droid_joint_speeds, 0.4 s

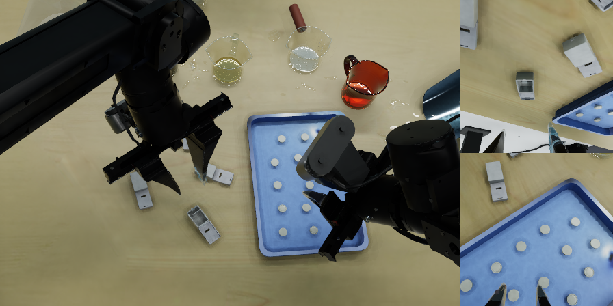R joints 27 64 29 -15 -18 -22, 234 -125 62, 39 56 -73, 82 -57 0, 21. L joints -35 116 95 -79 27 -69, 236 37 77, -39 -27 -88, 59 -80 -1, 33. Camera 2 12 711, 40 -4 -92, 0 -100 4

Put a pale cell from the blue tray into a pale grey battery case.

[0.02, 0.07, -0.19, 0.26, 0.02, 0.02, 0.77, -0.03, -0.03, -0.26, 0.26, 0.03, -0.05, 0.63]
